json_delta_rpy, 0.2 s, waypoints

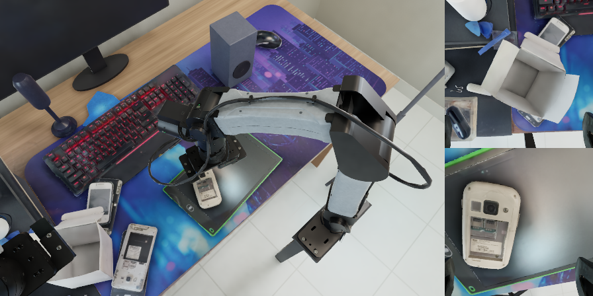R 278 -80 87, -2 0 -100, -24 -97 0, 92. L 274 275 304, 45 0 -89, -1 -100 0, 98. Camera 53 90 766, 33 -29 -90, -66 -75 0

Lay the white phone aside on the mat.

{"right": {"position": {"x": 4.4, "y": 16.4, "z": 1.8}, "rotation": {"roll": 0.0, "pitch": -1.5, "yaw": -6.6}, "grip": 0.94}, "left": {"position": {"x": 0.1, "y": 0.0, "z": 0.2}}}
